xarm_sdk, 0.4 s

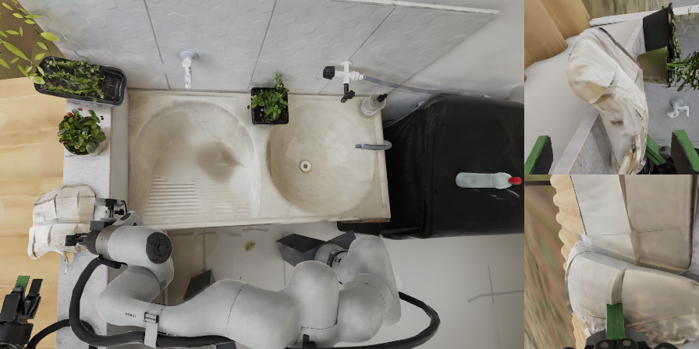R 436 447 266, 32 72 -62, -24 -57 -78, 0. L 378 581 261, 87 -40 -29, 21 -25 95, 91. Camera 351 62 1170, 7 -20 -98, -37 -92 16
right.set_servo_cartesian([436.3, 446.8, 265.8, -128.4, -0.8, -23.5])
right.set_gripper_position(0)
left.set_servo_cartesian([377.6, 581.4, 261.2, 107.2, -7.5, 62.8])
left.set_gripper_position(850)

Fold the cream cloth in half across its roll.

right.set_servo_cartesian([432.8, 436.6, 255.1, -130.0, -0.1, -23.5])
right.set_gripper_position(4)
left.set_servo_cartesian([377.2, 581.0, 260.8, 107.4, -7.3, 62.7])
left.set_gripper_position(849)
